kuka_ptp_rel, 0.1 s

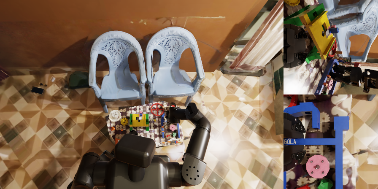R joints -87 -27 142 -81 129 -27 -20, 410 -248 32, 0 -1 -100, -100 -3 0, 14. L joints 24 25 -28 -90 5 -17 -6, 292 48 81, 73 -59 -35, -63 -78 1, 0. Camera 35 -27 1405, 43 2 -90, 2 -100 -1

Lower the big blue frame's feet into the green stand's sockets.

R: PTP_REL {A1 -0.70, A2 -0.25, A3 0.06, A4 -0.73, A5 -0.10, A6 -0.30, A7 -0.08}
R: GRIP(0.0)
